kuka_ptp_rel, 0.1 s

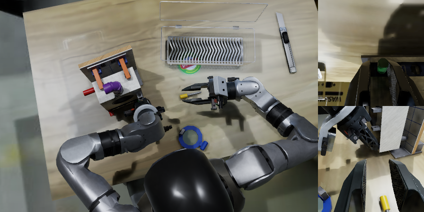R joints 6 -62 14 -6 51 -20 53, 218 -126 93, 40 91 -14, 92 -40 -1, 25. L joints -87 32 -97 -23 51 15 -78, 267 -7 41, 56 -6 -83, 11 99 0, 17. Camera 100 19 931, 15 -8 -99, -46 -89 0

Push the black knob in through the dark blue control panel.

R: GRIP(24.1)
L: PTP_REL {A1 -0.80, A2 -0.36, A3 -0.70, A4 0.11, A5 -0.64, A6 0.69, A7 0.33}
L: GRIP(15.8)
